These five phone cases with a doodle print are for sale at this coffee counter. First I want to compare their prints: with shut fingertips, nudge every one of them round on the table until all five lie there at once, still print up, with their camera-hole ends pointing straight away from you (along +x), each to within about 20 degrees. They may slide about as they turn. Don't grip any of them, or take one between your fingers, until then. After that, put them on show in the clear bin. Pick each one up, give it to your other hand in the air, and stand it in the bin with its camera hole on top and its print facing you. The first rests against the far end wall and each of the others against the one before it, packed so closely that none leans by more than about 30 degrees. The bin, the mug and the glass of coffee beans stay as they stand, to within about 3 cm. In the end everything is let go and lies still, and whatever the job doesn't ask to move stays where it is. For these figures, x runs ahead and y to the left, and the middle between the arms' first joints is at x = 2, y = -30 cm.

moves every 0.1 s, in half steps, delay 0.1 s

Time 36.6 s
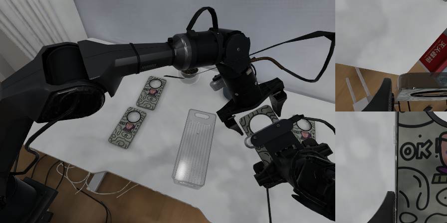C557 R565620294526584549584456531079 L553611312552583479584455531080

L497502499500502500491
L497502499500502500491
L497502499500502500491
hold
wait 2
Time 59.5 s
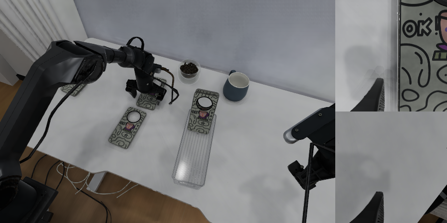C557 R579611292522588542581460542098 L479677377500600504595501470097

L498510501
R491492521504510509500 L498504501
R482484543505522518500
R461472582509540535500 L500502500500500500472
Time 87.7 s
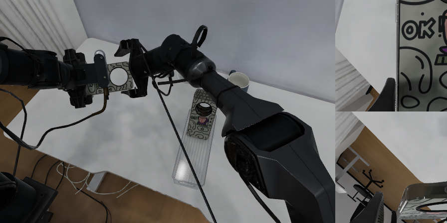C557 R465616353431564534516558420086 L442618349499581559517558420080

R499498498500500500485
R499494503503502501491
R499496503502502499491
R499496503502502499491
R499496503
R499494503
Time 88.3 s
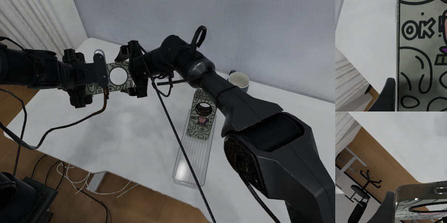C557 R465617353432565533516558420080 L442618349499581559518558420080

R499496503
R498496501
R499496503
hold
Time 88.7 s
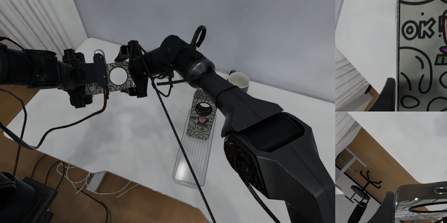C557 R465617353432565533516558420080 L442618349499581558518558420080

hold
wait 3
L502502499501502502519
L502502499500502500519
L500502500500500500513
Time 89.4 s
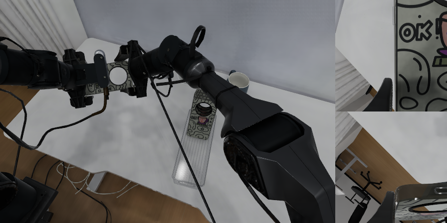C557 R465616353432565535515559421080 L443618349500581559515558420096

R503502497 L494502502
R505502496 L492502501499494498500
R505502496 L492502501499494498500
R505504496 L494502500
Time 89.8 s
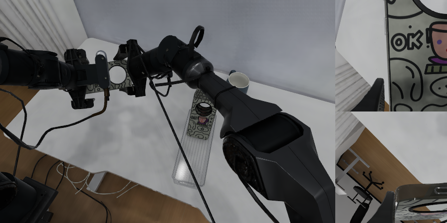C557 R465616353432564535515559421080 L443618349500581559515558420097

R505502496 L491494493
R504502499 L486486486
L477470474
L470458467
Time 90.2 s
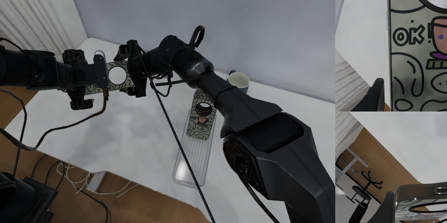C557 R465616353432565534516558420080 L442617348501581559517558420097

R520510497504496488490 L473464470497494499500
R538520492508492476490 L477476474495488498500
R575532484516484453490 L488492485492484495500
R603542477522478434490 L495500493493482494500
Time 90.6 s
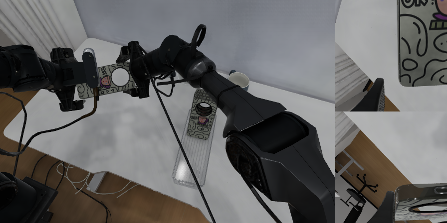C557 R470618351437570533525559423080 L438613343498583556521555419097

R628542476524474422490 L500498500496488495500
R638536475525470420490 L501496504499492496500
R642526473524466418490 L503498503
R644518472524464418490
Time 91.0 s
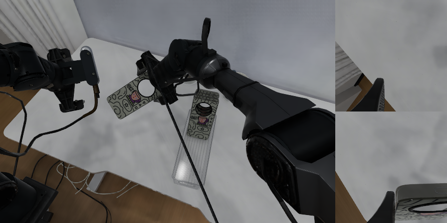C557 R491623346465587535560549437080 L438613343497583555526554420097

R644504474522462419490
R644496474520460419490
R631486477519460426490
R619484480516462431490
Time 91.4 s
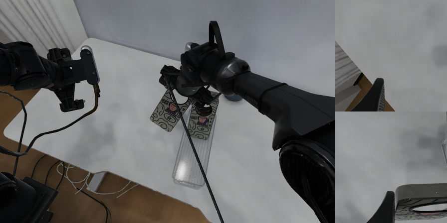C557 R515622341496591540588522458080 L438613343497583555527554420097

R588492494512470448490
R565502507509478462490
R538516522507486478490
R520526531504492488490
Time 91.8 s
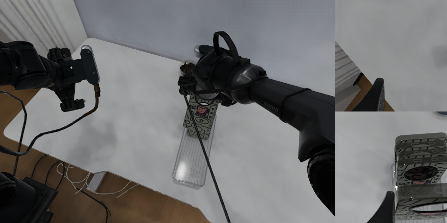C557 R527621341511589545596502471080 L438613343497584555527554420097

R507526525502494495490
R500522517
R498514511
R497510510
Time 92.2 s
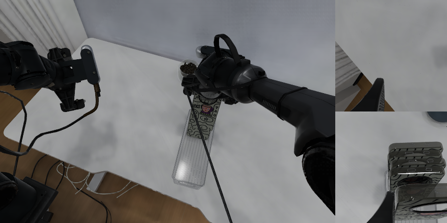C557 R529623342512588545596501472080 L438613343497584555527554420097

R497510510
R497510510
R497508508
R500504504
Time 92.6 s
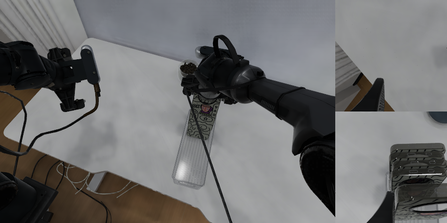C557 R528624343512588546596501473080 L438613343497584555527554420097

hold
hold
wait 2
R499528498
R499556498
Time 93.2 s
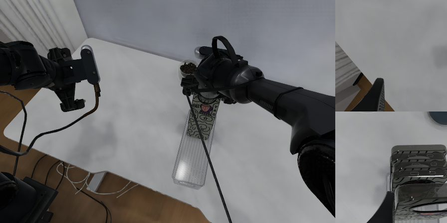C557 R528624344512588547597501474080 L438613343497584555527554420097

R499588492
R499608485
R501596485
R499574487
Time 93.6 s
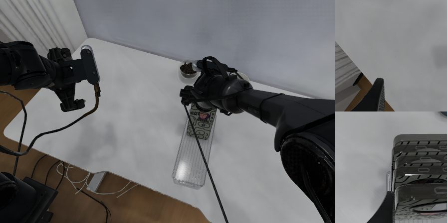C557 R528639343512588547597500474080 L438613343497584555527554420097

R499550492
R500536494
R502524493
R503516490
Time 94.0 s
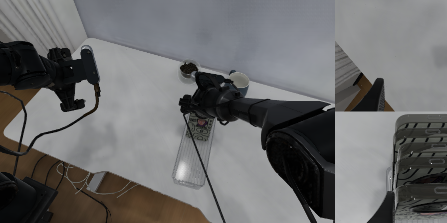C557 R528645343512587547597501474080 L438613343497584555527554420097

R503510490
R503508490
R503508490498502501520
R503508490498502501520
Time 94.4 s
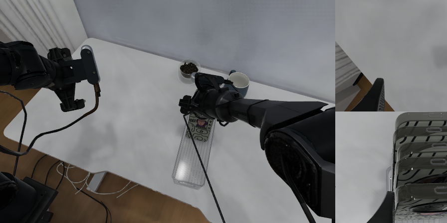C557 R528646343512587547597501474085 L438613343497584555527554420097

R502506493498502501513
R502504495
R501502497
hold
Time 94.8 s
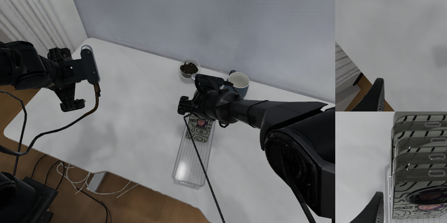C557 R528646342512588547596501474098 L438613343497584555527554420097

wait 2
R496478478
R490456459
R493436443
R493424438500500500500
R531436426493502503500
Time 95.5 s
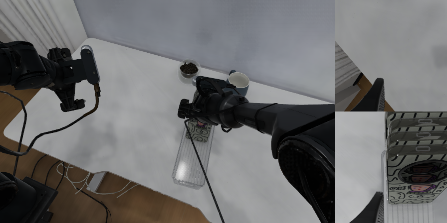C557 R528640334511588546597501474098 L438613343497584555527554420097

R568450414486504503500
R596462403482504505500
R610466402481506505500
R588470421485504506500
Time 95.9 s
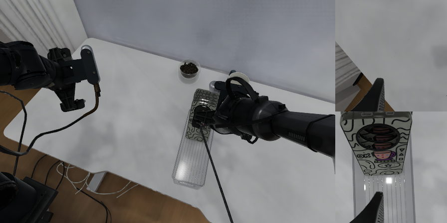C557 R541633318511592536595500470098 L438613343497584555527554420097

R560476445491502505500
R528482472
R511488489
R502490499
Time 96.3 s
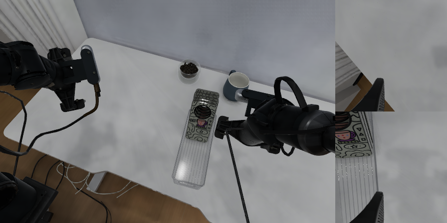C557 R549631311510594532595501469098 L438613343497584555527554420097

R501492502
R501492502
R501492502
R500492500
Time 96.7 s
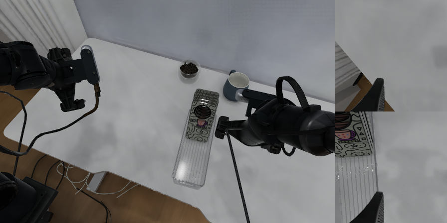C557 R549630311509594532595501469098 L438613343497584555527554420097

R500496500
hold
hold
hold
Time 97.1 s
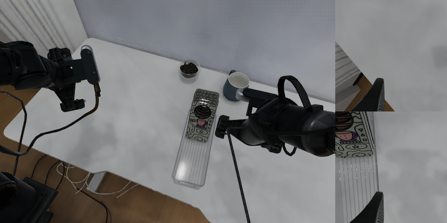C557 R549630311509594533595502469098 L438613343497584555527554420097

hold
hold
hold
hold
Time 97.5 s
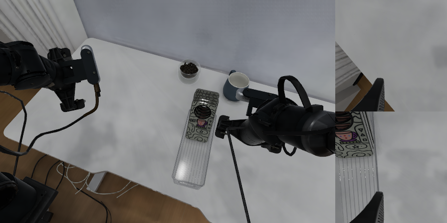C557 R549630311509594533595502469098 L438613343497584555527554420097

hold
hold
hold
hold
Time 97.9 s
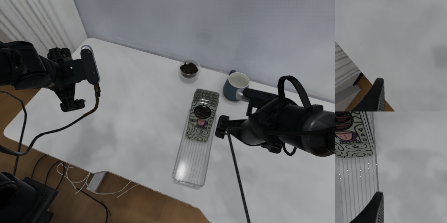C557 R549630311509594533595502469098 L438613343497584555527554420097

hold
hold
hold
hold
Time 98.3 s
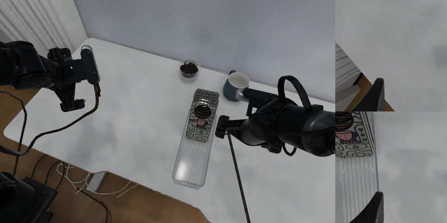C557 R549630311509594533595502469098 L438613343497584555527554420097

done
